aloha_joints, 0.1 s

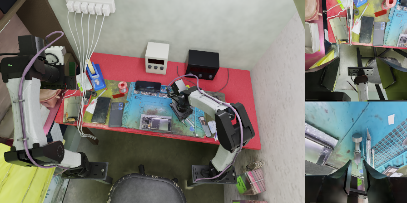R joints 28 104 67 -46 0 -4, 275 -165 30, 11 7 -99, 53 -85 0, 25. L joints 11 85 111 -87 6 9, 275 348 313, 50 -2 -87, 0 -100 2, 87. Camera -115 -6 919, 48 0 -88, 3 -100 1
[0.185, 1.477, 1.934, -1.517, 0.112, 0.151, 1.00, 0.491, 1.808, 1.169, -0.800, -0.008, -0.073, 0.29]

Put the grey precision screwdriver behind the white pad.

[0.185, 1.477, 1.934, -1.517, 0.112, 0.151, 1.00, 0.498, 1.831, 1.156, -0.796, -0.007, -0.076, 0.29]
